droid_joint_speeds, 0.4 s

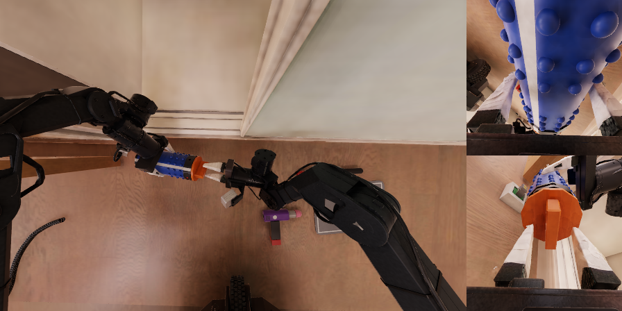R joints 34 140 -85 -65 46 -102, 295 91 146, 16 98 -11, 68 -3 73, 43. L joints -9 116 -117 56 -7 -90, 321 229 136, -50 -18 -85, 86 -21 -47, 76. Camera 357 7 605, -3 0 -100, -1 -100 0

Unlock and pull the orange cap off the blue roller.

[0.05, 0.06, -0.16, 0.08, -0.04, -0.01, 1.00, 0.00, 0.00, 0.00, 0.00, 0.00, 0.00, 0.65]
